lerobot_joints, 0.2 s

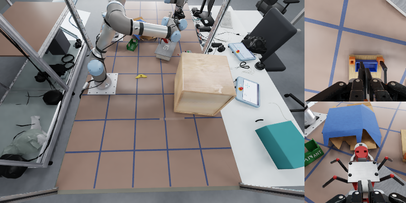R joints 102 -55 70 -88 -48 -109, 585 70 202, -36 62 -70, 89 45 -6, 11. L joints -87 -126 -70 -77 92 80, 726 293 152, -3 4 -100, -97 -23 2, 8. Camera 421 -1124 993, 3 49 -87, 100 -3 2
{"right_j1.pos": 102.1, "right_j2.pos": -54.5, "right_j3.pos": 69.6, "right_j4.pos": -87.8, "right_j5.pos": -48.0, "right_j6.pos": -109.4, "right_grip.pos": 13, "left_j1.pos": -86.7, "left_j2.pos": -126.1, "left_j3.pos": -69.5, "left_j4.pos": -76.8, "left_j5.pos": 92.2, "left_j6.pos": 79.6, "left_grip.pos": 9}

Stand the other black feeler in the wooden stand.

{"right_j1.pos": 102.1, "right_j2.pos": -54.5, "right_j3.pos": 69.6, "right_j4.pos": -87.8, "right_j5.pos": -48.0, "right_j6.pos": -109.4, "right_grip.pos": 0, "left_j1.pos": -86.7, "left_j2.pos": -126.3, "left_j3.pos": -69.5, "left_j4.pos": -76.6, "left_j5.pos": 92.4, "left_j6.pos": 79.7, "left_grip.pos": 0}
